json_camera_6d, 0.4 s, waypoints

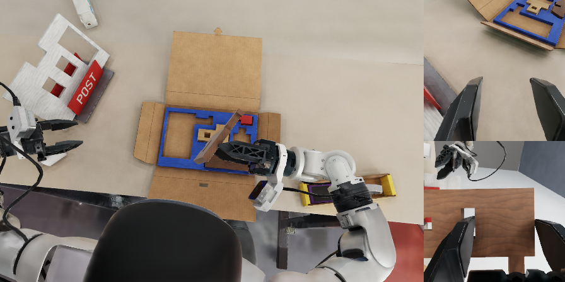R 15 14 522, -97 -21 -16, 19 -12 -97, 55. L -295 -17 645, 85 -19 49, 39 86 -34, 42. Camera 684, 0 -29 -96
{"right": {"position": [0.015, 0.014, 0.522], "rotation": [-0.181, 0.971, -0.156, 0.190, -0.122, -0.974], "gripper": 0.055}, "left": {"position": [-0.295, -0.017, 0.645], "rotation": [0.354, -0.477, -0.805, 0.388, 0.857, -0.338], "gripper": 0.042}}

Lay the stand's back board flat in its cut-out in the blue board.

{"right": {"position": [0.015, 0.015, 0.522], "rotation": [-0.181, 0.971, -0.157, 0.191, -0.122, -0.974], "gripper": 0.032}, "left": {"position": [-0.402, 0.050, 0.634], "rotation": [0.503, -0.610, -0.612, 0.622, 0.748, -0.234], "gripper": 0.042}}
